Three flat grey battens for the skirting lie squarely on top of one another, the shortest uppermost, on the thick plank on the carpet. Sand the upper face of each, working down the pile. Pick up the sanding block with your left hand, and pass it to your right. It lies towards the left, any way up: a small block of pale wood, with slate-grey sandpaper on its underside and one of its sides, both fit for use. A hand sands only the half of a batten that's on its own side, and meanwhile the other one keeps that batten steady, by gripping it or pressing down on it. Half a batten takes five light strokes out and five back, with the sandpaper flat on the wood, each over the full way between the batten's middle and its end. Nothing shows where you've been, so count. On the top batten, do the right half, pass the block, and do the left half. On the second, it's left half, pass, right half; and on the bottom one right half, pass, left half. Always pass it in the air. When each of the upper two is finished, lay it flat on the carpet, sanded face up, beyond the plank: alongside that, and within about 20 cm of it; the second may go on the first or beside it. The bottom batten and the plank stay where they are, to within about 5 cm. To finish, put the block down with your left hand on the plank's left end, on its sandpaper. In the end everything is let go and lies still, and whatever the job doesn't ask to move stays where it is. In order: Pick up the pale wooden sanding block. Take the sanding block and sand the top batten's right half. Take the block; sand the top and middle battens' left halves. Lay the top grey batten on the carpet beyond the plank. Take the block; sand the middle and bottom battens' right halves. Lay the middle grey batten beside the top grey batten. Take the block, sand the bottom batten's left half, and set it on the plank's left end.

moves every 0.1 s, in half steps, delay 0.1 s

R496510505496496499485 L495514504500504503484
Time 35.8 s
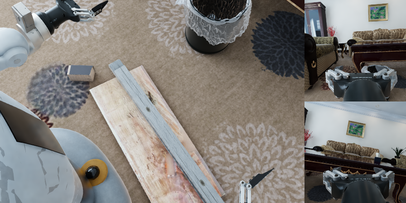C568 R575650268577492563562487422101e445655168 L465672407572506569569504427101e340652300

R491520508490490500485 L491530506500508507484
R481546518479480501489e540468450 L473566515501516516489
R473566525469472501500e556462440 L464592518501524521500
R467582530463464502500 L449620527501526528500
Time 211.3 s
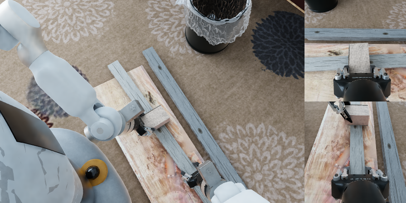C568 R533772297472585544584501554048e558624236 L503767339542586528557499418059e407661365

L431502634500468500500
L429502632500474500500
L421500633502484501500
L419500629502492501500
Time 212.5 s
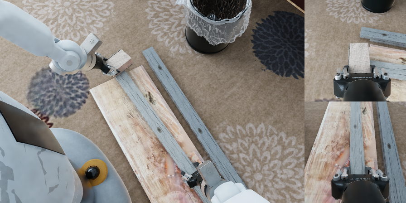C568 R533772297472585544584501554048e558624236 L468768392539587531566497425059e379635379

L565500391500542497500
L569500389498540499500
L574500386498536499500
L576500387498530499500
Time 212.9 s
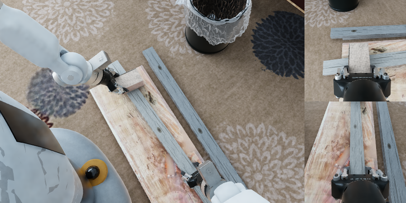C568 R533772297472585544584501554048e558624236 L479768374546586520545497411059e384638379

L574500386498522499500
L576498384498518499500
L575498381498512499500
L576498380500506497500
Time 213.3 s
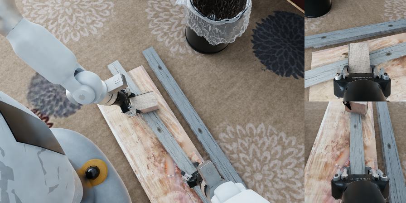C568 R533772297472585544584501554048e558624236 L496768349549586512528497404059e397647376

L576500380498500499500
L572502379499496502500
L557500405500494500500
L541500426500492500500
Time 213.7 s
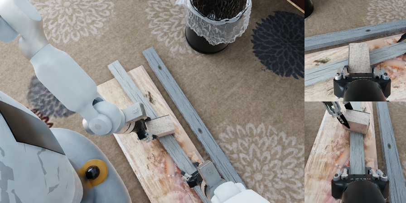C568 R533772297472585544584501554048e558624236 L510767326549586512529497404059e411659368

L501504488503484502500
L477500530503480502500
L449502587503466502500
L437500616500454500500
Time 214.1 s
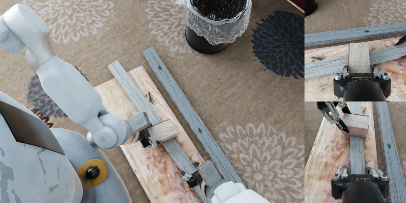C568 R533772297472585544584501554048e558624236 L509768326546587520541499409059e413663363

L429500629500454500500
L432500629502458501500
L431500631502466501500
L429500632501474498500
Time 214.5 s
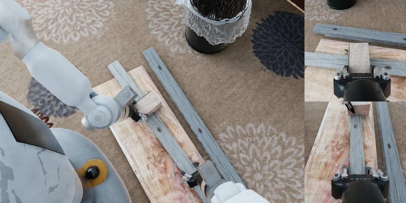C568 R533772297472585544584501554048e558624236 L496768352537587533567500426059e402657368

L423500635501484498500
L418500631502492501500
L412500632502500501500
L411500631500504500500
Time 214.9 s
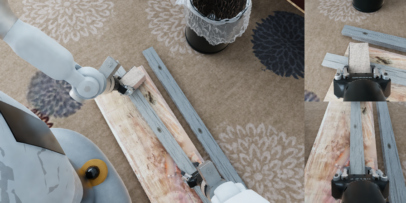C568 R533772297472585544584501554048e558624236 L480768378535586536574499432059e389646375

L426500604500504500500
L447500573498504499500
L482500511497510498500
L500500477498514499500
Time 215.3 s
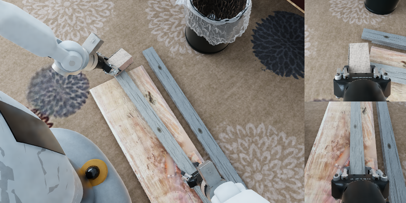C568 R533772297472585544584501554048e558624236 L467768396537586534571497430059e380636379

L532502429498528499500
L548502411498538499500
L564502393498540499500
L568500391498540499500
